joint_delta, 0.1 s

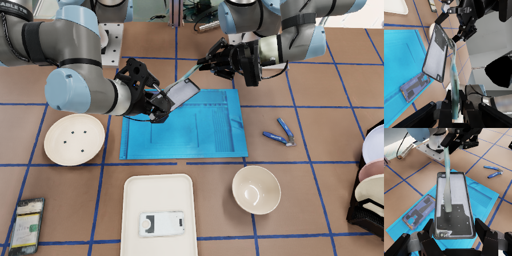R joints 96 -74 94 -85 -58 -132, 451 -52 212, -42 50 -76, 77 64 0, 73. L joints -78 -79 -128 -100 31 55, 334 72 256, -13 -90 -42, -29 -37 88, 15. Camera 853 -12 814, -48 7 -88, 4 100 7

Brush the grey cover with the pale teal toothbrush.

R500500500500500499460 L480478480565488471485
